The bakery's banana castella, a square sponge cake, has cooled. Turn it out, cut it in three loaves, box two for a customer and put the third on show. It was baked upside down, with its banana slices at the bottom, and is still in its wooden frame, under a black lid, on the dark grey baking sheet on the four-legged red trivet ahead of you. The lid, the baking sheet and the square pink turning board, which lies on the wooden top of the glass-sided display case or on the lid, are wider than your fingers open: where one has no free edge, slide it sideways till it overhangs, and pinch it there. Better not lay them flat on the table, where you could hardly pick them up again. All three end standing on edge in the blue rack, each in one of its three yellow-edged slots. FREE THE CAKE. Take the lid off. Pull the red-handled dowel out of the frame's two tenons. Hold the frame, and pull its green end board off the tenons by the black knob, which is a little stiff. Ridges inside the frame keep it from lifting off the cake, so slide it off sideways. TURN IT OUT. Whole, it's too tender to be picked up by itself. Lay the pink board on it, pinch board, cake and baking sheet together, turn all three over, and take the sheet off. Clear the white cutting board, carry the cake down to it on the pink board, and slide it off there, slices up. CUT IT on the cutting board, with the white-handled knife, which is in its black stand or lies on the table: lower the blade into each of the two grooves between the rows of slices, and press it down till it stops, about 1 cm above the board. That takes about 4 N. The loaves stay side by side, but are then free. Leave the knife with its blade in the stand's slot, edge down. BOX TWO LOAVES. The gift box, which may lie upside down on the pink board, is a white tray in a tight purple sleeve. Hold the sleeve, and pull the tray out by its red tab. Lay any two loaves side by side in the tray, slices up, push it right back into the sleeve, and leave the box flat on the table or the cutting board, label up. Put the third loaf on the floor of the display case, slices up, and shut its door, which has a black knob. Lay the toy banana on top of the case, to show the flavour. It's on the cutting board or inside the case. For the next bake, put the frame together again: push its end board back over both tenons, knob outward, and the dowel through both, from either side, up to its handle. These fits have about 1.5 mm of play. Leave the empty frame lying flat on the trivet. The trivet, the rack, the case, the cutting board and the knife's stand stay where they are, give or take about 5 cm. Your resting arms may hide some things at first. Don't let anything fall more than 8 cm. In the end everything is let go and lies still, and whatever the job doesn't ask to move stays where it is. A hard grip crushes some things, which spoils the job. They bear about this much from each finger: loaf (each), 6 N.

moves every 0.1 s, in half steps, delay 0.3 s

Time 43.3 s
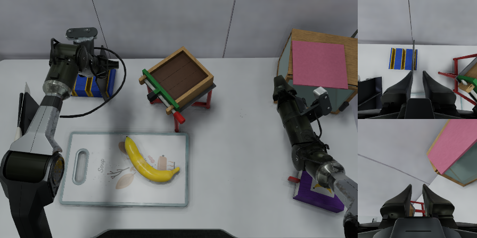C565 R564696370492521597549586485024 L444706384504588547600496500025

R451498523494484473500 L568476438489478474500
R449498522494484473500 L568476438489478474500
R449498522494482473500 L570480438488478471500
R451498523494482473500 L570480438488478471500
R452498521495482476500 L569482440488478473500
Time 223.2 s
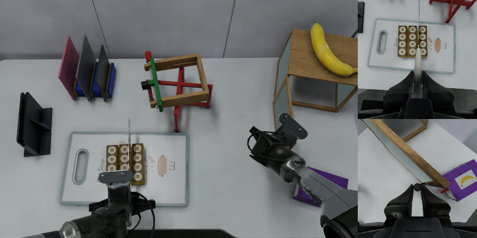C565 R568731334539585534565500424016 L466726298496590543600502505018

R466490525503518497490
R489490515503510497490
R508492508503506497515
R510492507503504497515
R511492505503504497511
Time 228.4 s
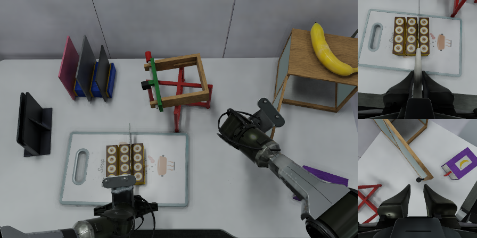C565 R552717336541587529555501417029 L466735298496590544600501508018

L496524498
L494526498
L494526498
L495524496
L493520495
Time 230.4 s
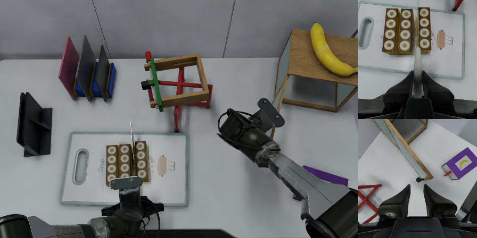C565 R552717336541587529555501417029 L470741299495590544600501509018

L506480501
L506476502
L505470504
L502468505
L502472505
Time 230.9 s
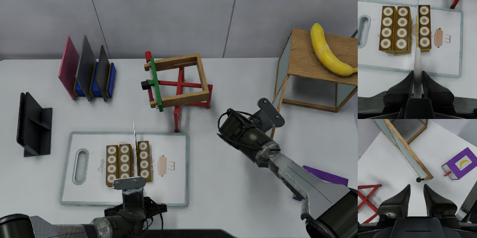C565 R552717336541587529555501417029 L472741298496590543600501508018

L503472503
L503472503
L502470505
L500470504
L500468504
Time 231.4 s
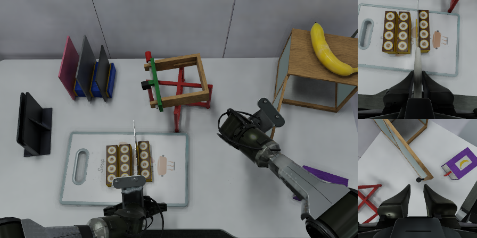C565 R552717336541587529555501417029 L472737298496590543600501508018

L500468504
L501468503
L501470503
L501474503
L501474503
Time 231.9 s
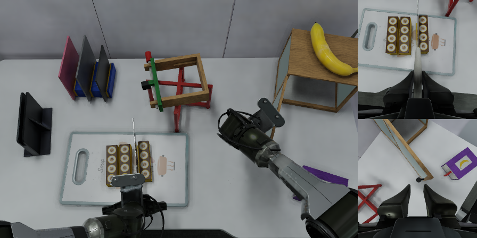C565 R552717336541587529555501417029 L472734298496590543600501508018

L501472503
L501470503
L501468503
L501470503
L497476503
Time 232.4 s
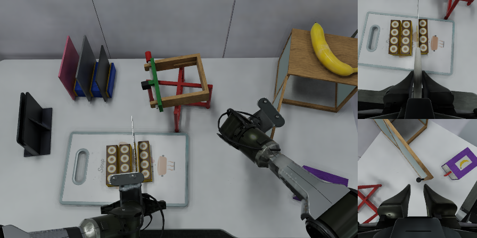C565 R552717336541587529555501417029 L471731298495590543600501508018

L491482501
L487486501
L480490500
L476492501
L476492501
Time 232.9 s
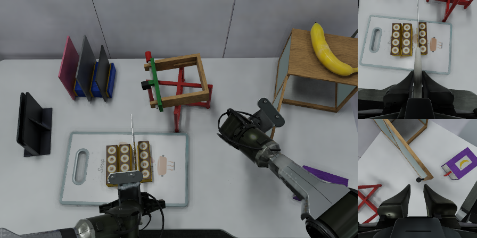C565 R552717336541587529555501417029 L471728298496590543600501507018

L478492501
L480492500
L480492500
L480492500
L487494501
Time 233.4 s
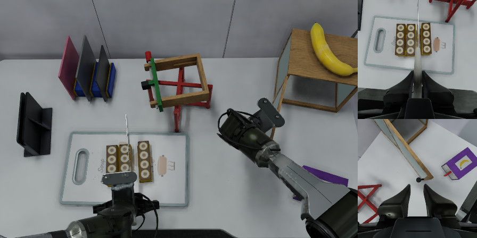C565 R552717336541587529555501417029 L467727298496590543600501507018

L488494502
L488496502
L485496500
L485498500
L485498500
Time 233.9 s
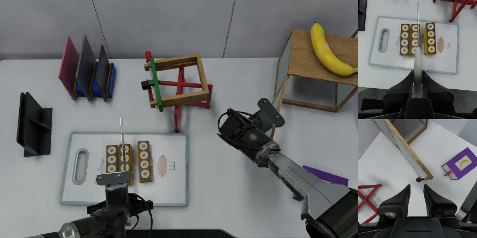C565 R552717336541587529555501417029 L464728298495590543600502508018

L484498502
L484496502
L484496502
L486496503
L486498503
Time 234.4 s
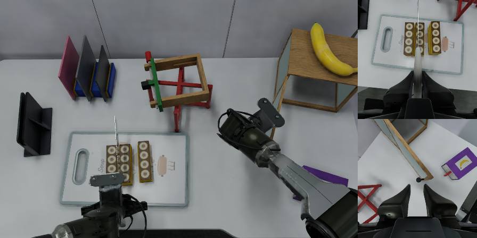C565 R552717336541587529555501417029 L460729297494590543600502508018

L488496503
L494494504
L498492504
L500492504
L500492504
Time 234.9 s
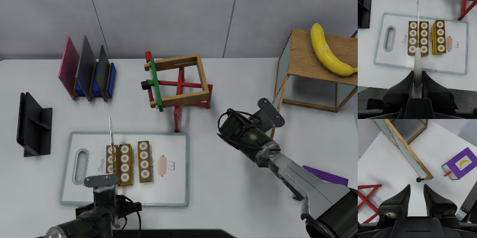C565 R552717336541587529555501417029 L457730297494590542600502509018

L503492503
L503492503
L501494503
L501496503
L501496503
hold
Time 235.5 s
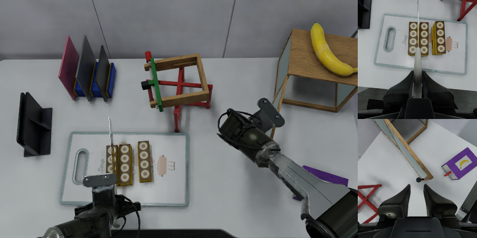C565 R552717336541587529555501417029 L457729297495590543600501508018

hold
L502500501496500500490
L501502503489500500490
L502502501485502500490
L503506499483502499490
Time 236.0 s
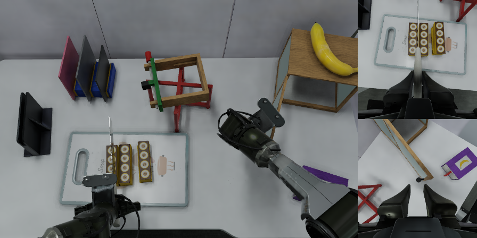C565 R552717336541587529555501417029 L456729297495590543600501508018

L503508497483502499490
L502508496483502499490
L503508497483502499490
L503508499481502498490
L503506499487502499490
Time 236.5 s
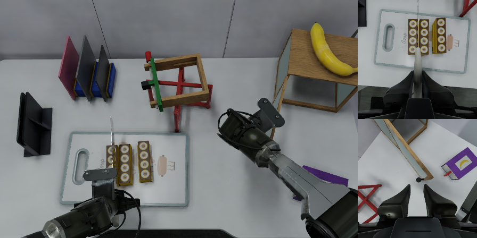C565 R552717336541587529555501417029 L456729297496594535600501507018

L502506496491500501490
L500506496
L500504496
L500504496
L500504496
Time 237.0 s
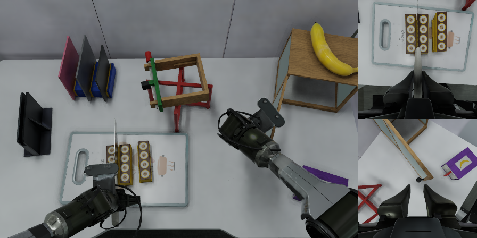C565 R552717336541587529555501417029 L457729298498596528600501505018

L499504497
hold
hold
hold
hold
L501504498
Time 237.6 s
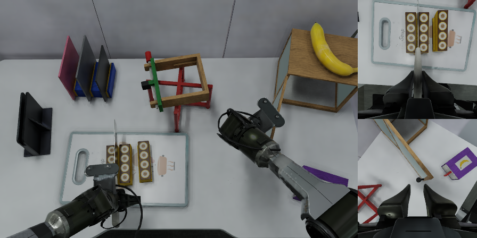C565 R552717336541587529555501417029 L457730298497596526600501506018

L499510497
L497510497
L495514496
L497518497
L496516498
L494512499
L497508501
L502506501
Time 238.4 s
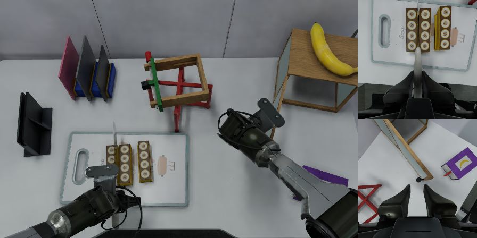C565 R552717336541587529555501417029 L456732297497597525600502506018

L504506502
L506506502
L502510501
L497512501
L498516499
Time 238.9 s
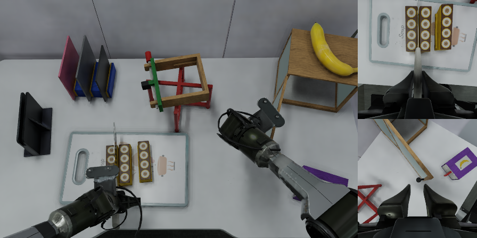C565 R552717336541587529555501417029 L456733297497597525600502507018

L498520499
L498518499
L497518501
L497518501
L498520499
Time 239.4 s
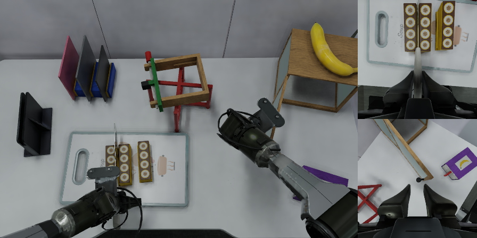C565 R552717336541587529555501417029 L457735297497597525600502507018

L497522497
L497524497
L497524497
L496526494
L496522494
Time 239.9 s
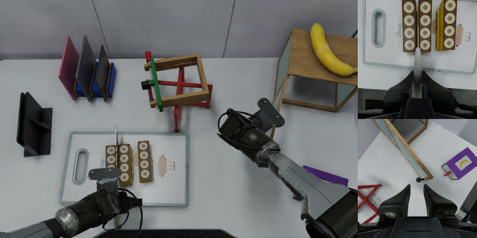C565 R552717336541587529555501417029 L457738297497596526600501507018

L497514497
L497508497
L497506497
L497506497
L491504496
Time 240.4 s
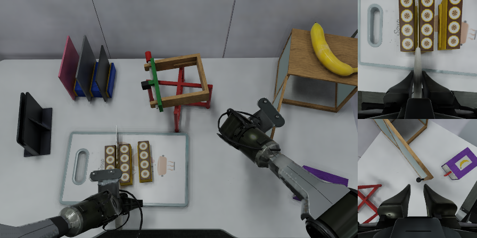C565 R552717336541587529555501417029 L457741297497597526600502507018

L484504496
L481502494
L477502492
L477502492
L477500492
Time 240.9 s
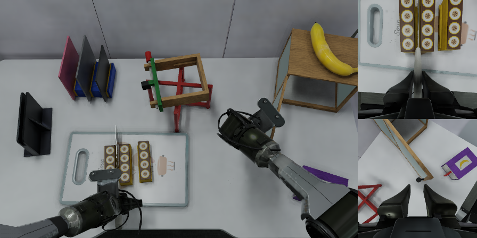C565 R552717336541587529555501417029 L456741297497596526600501507018

L483500493
L485500494
L484498496
L486498496
L491492496
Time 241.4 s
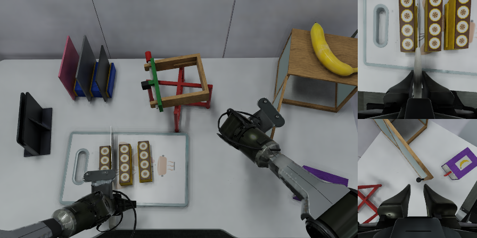C565 R552717336541587529555501417029 L452741297496596526600502506018

L497486497
L497482497
L497480497
L500478500
L501478503
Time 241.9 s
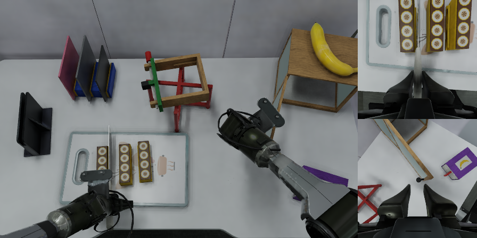C565 R552717336541587529555501417029 L451740297497596526600501506018

L501480503
L502480501
L502478501
L502478501
L502476501
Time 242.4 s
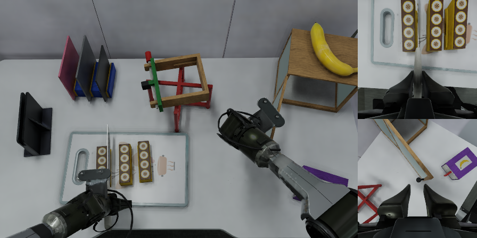C565 R552717336541587529555501417029 L451737296497597526600502506018

L504476502
L503476503
L504476502
L504476502
L502482501
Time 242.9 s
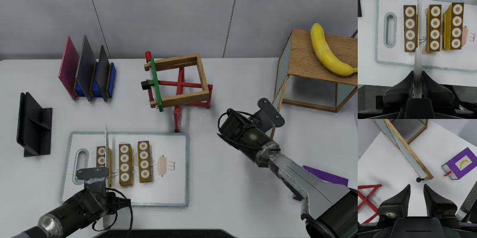C565 R552717336541587529555501417029 L450734296497597526600502507018

L504482502
L504480502
L504476502
L504474500
L504476500
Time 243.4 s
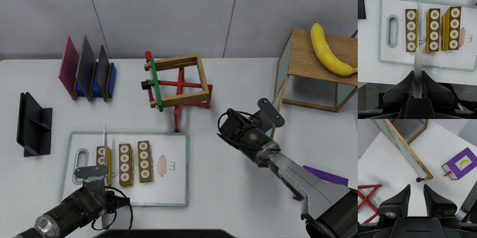C565 R552717336541587529555501417029 L450731296496597525600502507018

L511484500
L517490501
L519496502
L516504503
L516510503
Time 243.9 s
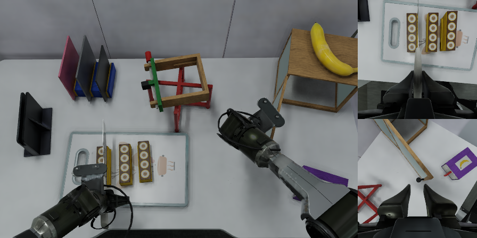C565 R552717336541587529555501417029 L450728296496597525600502507018

L514508504
L511502505
L507500503
L506500502
L505500504
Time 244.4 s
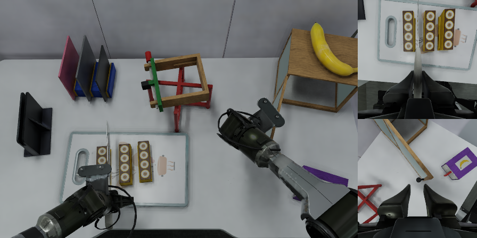C565 R552717336541587529555501417029 L453729296496597524600502507018

L505500504
L504500502
hold
hold
hold
